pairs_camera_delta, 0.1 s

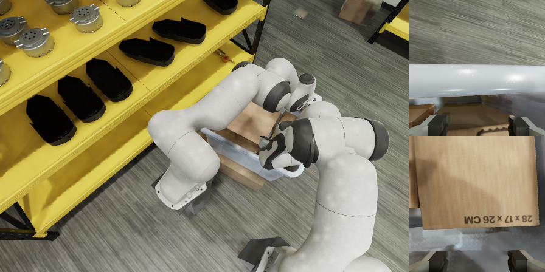R 367 101 1155, 12 49 86, 83 43 -36, 56. L 533 -149 1271, 26 38 89, 82 40 -41, 54. Camera 1377, 0 -42 -91

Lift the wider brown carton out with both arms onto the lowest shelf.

R: position x=+2 y=+0 z=+0 rotation rx=+0.2 ry=+0.0 rz=+0.0 grip=-1 | L: position x=+0 y=-2 z=-1 rotation rx=+0.0 ry=-0.2 rz=-0.2 grip=+3
